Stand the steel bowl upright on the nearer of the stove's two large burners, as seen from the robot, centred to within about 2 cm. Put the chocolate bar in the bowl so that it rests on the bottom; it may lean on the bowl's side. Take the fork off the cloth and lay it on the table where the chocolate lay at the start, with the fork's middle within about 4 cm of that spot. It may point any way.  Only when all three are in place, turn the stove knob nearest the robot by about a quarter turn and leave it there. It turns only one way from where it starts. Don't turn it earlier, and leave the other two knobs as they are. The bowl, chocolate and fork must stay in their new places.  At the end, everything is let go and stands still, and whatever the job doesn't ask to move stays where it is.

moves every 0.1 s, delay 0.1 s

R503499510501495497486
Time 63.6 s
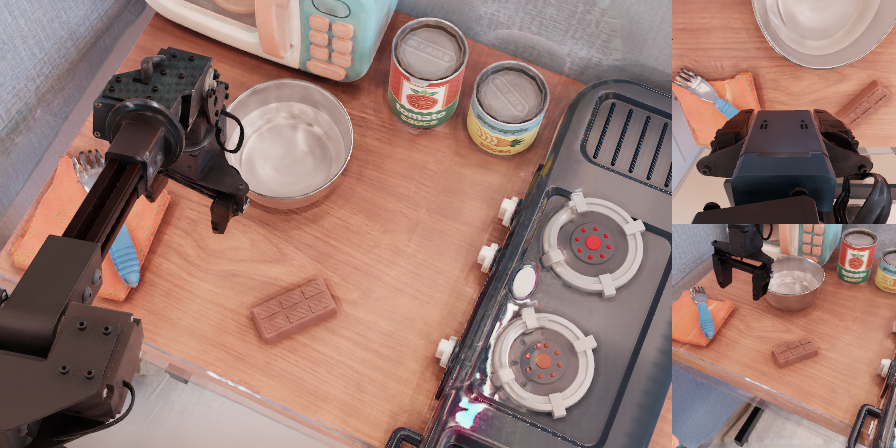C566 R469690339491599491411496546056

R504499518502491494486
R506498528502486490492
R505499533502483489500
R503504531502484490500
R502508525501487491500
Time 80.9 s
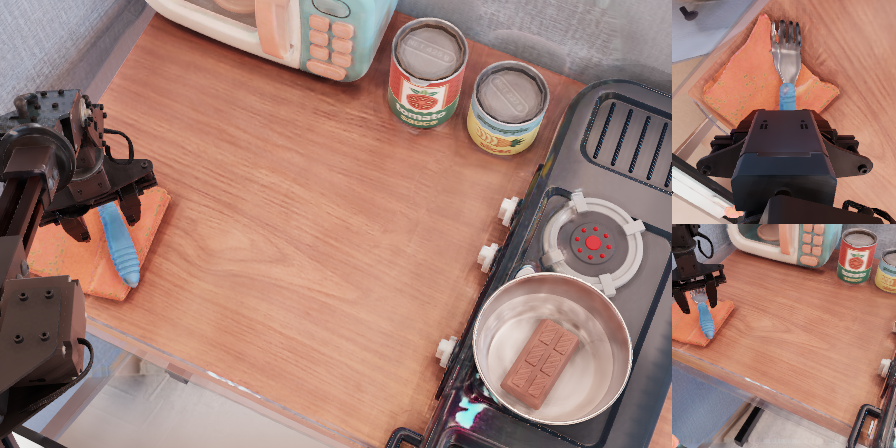C566 R451699339499600497407498463036

hold
hold
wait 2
R501504500
R501508500501501500500
R501510500
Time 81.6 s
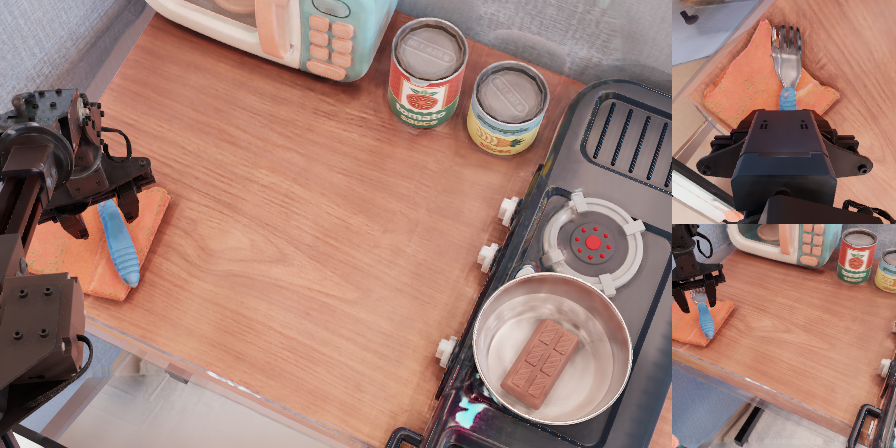C566 R450700340499600499407498463036

R501506498
R501506498
R501507498
R501509498
R501508499
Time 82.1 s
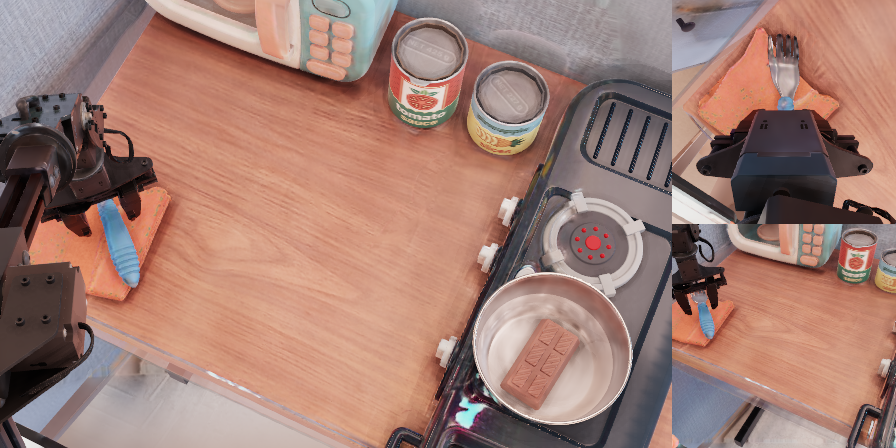C566 R450702342499600501407499463036

R501505498499501500464
R501503497499501500464
R501502497499501500479
R501501498499500500484
R501501498499500500484
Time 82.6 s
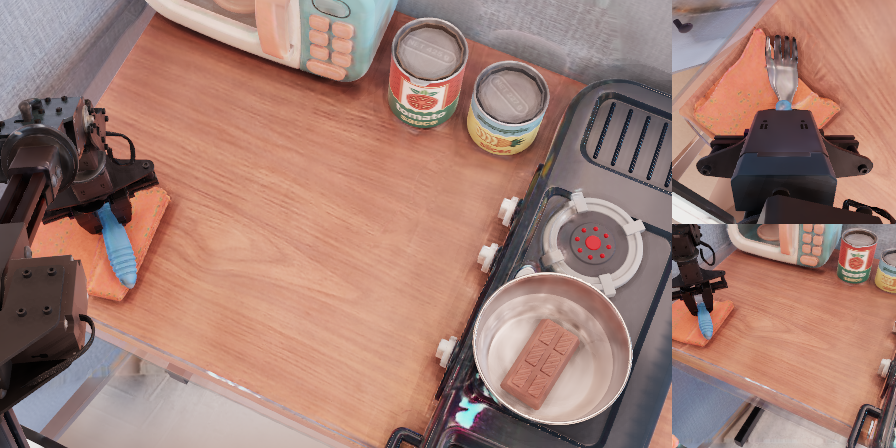C566 R450704342499600501407499464017

R501501498499500500484
R501501498
R501501498
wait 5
R502488498
R504476497
R519471488500498500490
R534468484503496500490
R549480476502498500490
R556490472501498500490
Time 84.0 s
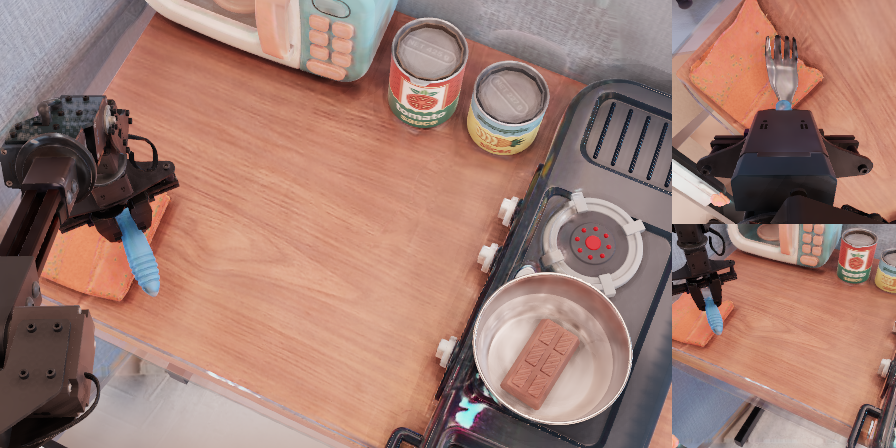C566 R459696336499600499409498458017

R558496470501498500490
R558496470502498499490
R552502474502499499490
R545508478502500499490
R531517485
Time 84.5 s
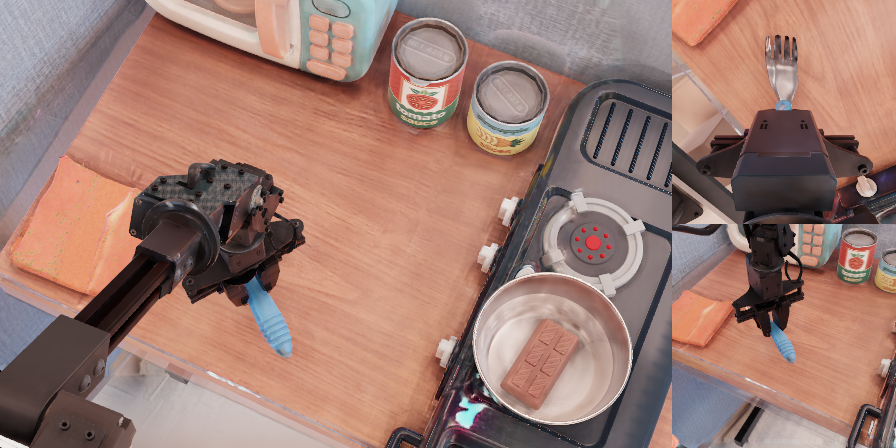C566 R484696322499600498414498449017

R519523491501501500490
R509521495
R505515497
R504509500
R503507500
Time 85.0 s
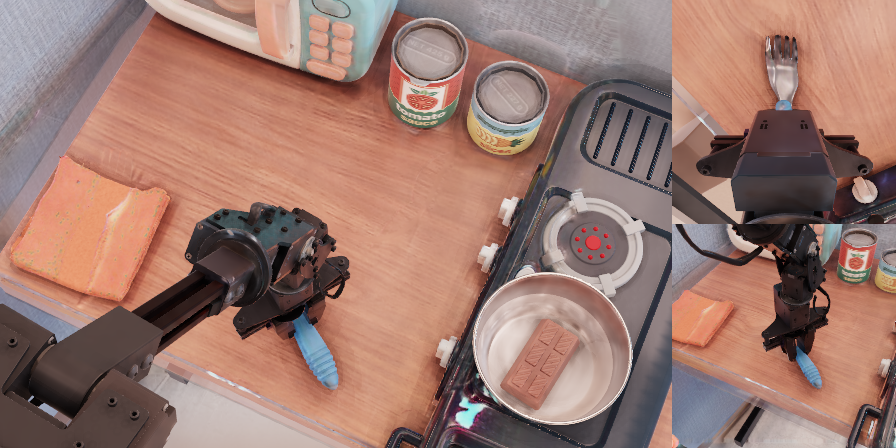C566 R491704319500600499414499449017

R502503501
R502500501
R502499502
R502499502
R502499502
R502499502
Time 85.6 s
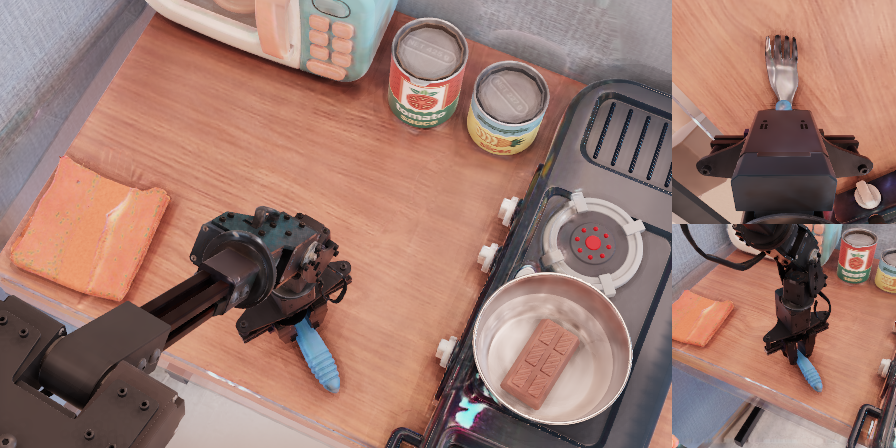C566 R492706319500600499414499449017

hold
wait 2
R500500500500501500518
R500500500500501500518
R500500500500500500514
hold
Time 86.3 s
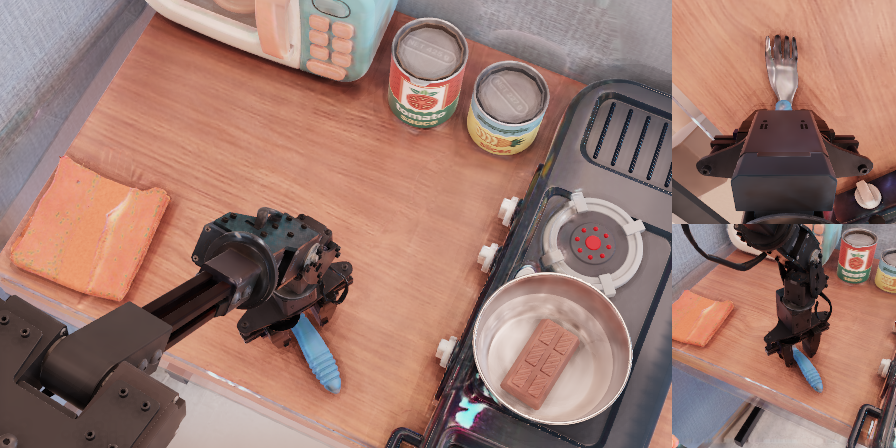C566 R492706319499600499414499449033

hold
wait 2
R500487500500499499500
R501475500500498499500
R513468500496488496477
R527467502495479492477
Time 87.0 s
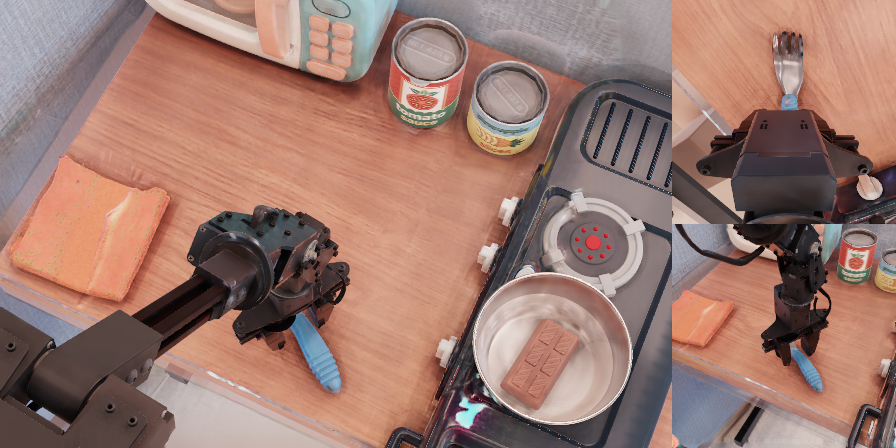C566 R492702317499600496416497447028

R540478502494476491487
R547488500493477492500
R548496498492478492500
R546503496491480493500
R533511495494486495500
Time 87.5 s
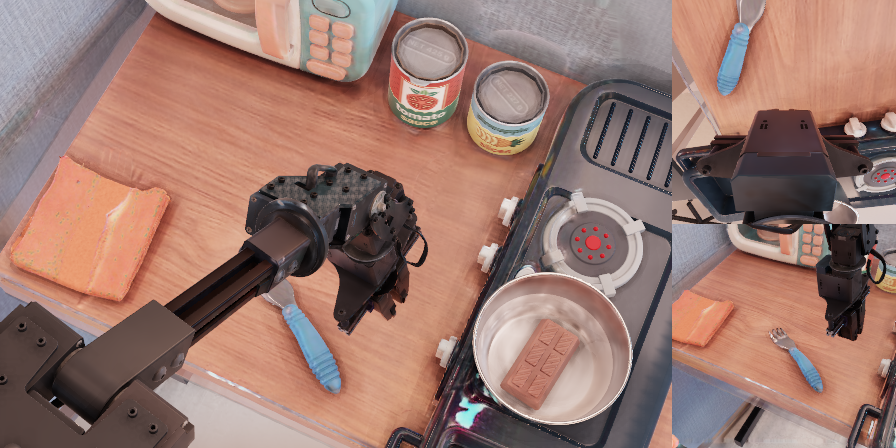C566 R512694320517598491445501416011

R523517494496491496500
R514516495497495498500
R508513496
R504506498
R502502499
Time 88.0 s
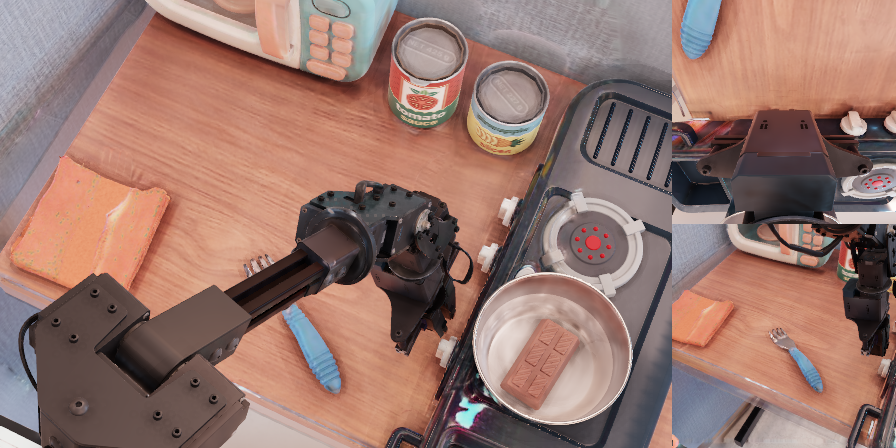C566 R520700318521597488454499411011

hold
R502499500
hold
hold
hold
hold
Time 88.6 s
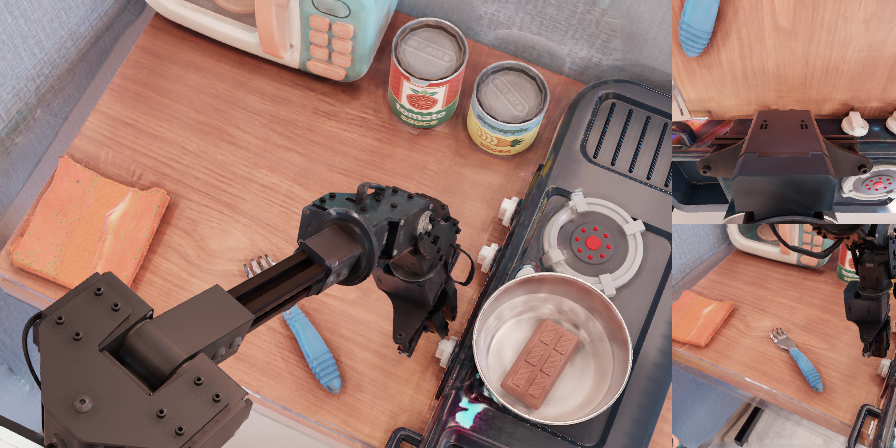C566 R521700318522597488455499411011

R500499499
R499499498
R498500496
R496499494
R497499493
R496499492
R495500491
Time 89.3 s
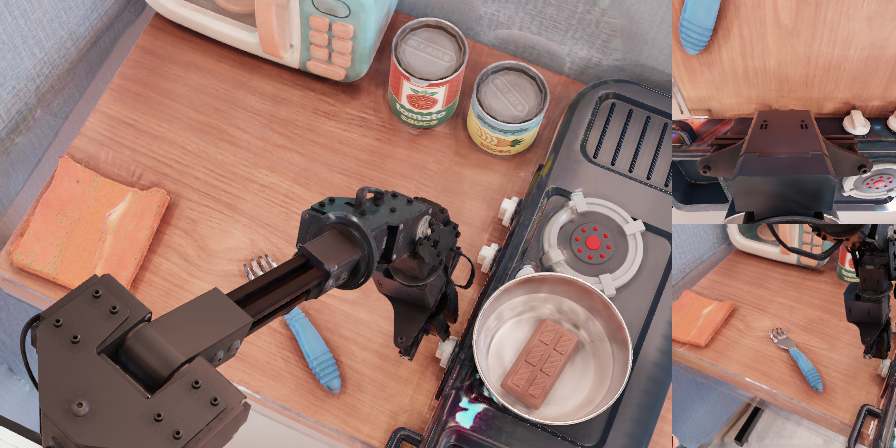C566 R521700317523597488455500410011

R495500491
R495500490
R494500490
R495500491
R496501493
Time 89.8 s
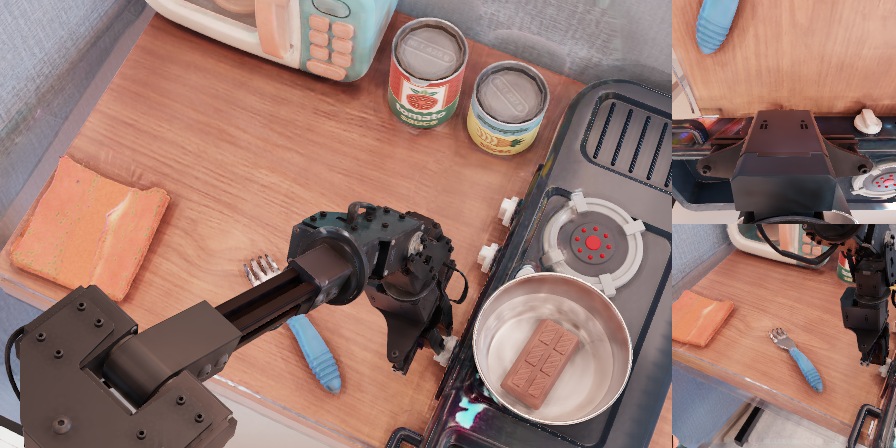C566 R520700314523597488455500410011

R497500494
R497501495
R498502497
R499503498
R499503498
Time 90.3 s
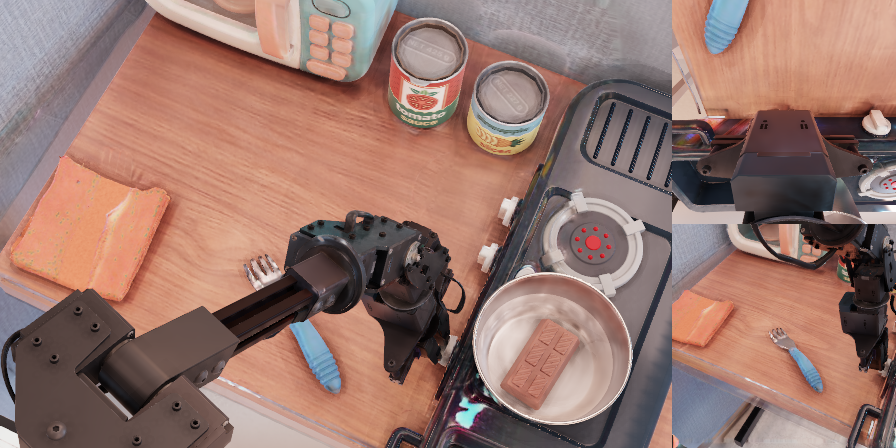C566 R519701313523597488455499411011

R498503499
R498502499
R499501499
R499501499
R499501499
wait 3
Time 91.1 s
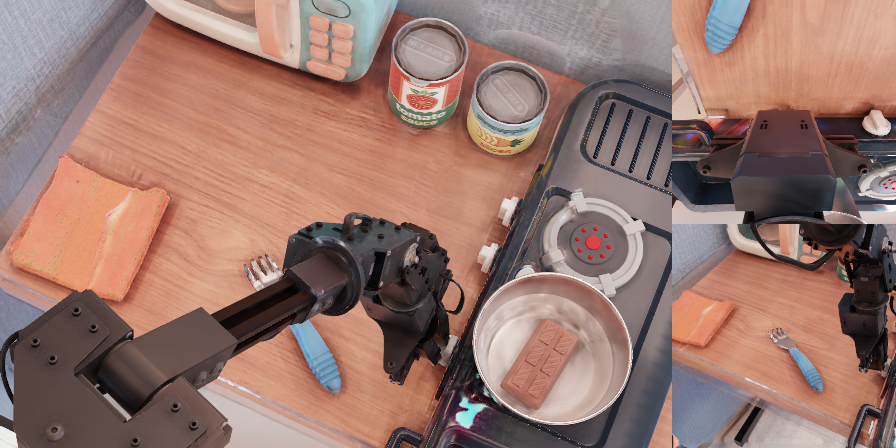C566 R519701312523597489456500410011

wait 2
R488483507500500500540
R476466514500499500540
R466457521500499500531
R463456527502499499512
R475473519
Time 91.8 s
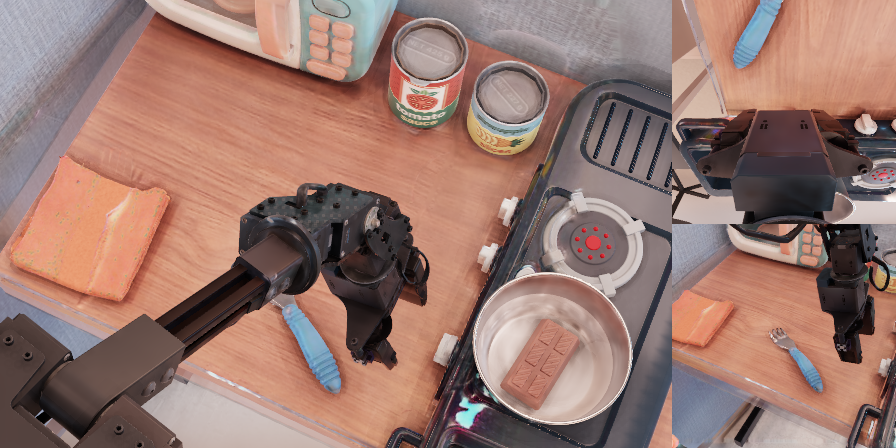C566 R510691315522596485456496410053

R489487511
R496496503
R498497501
R498497501
R498497501
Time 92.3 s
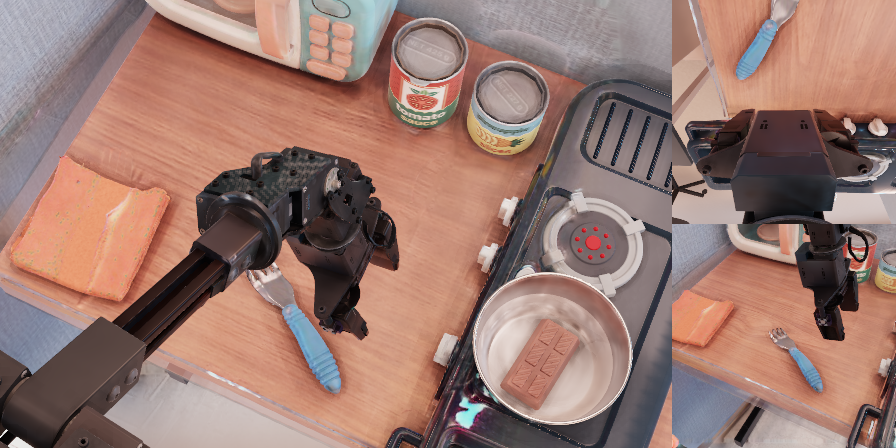C566 R506687318524596487458498409055

R498497502
R499498501
R499498501
hold
hold
